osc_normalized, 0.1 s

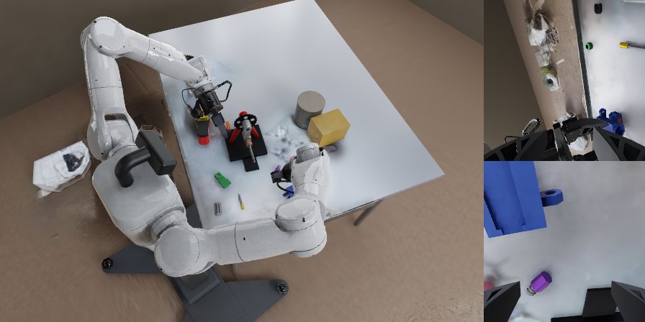R 459 -82 114, -3 35 -94, -94 31 15, 68. L 333 114 266, -10 -86 -50, 29 45 -84, 42. Camera -6 -449 1199, 30 41 -86, 81 -59 0

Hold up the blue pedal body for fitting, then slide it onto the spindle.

[0.006, -0.014, -0.005, -0.027, 0.003, 0.009, -0.52, 0.000, 0.000, 0.000, 0.000, 0.000, 0.000, 0.04]
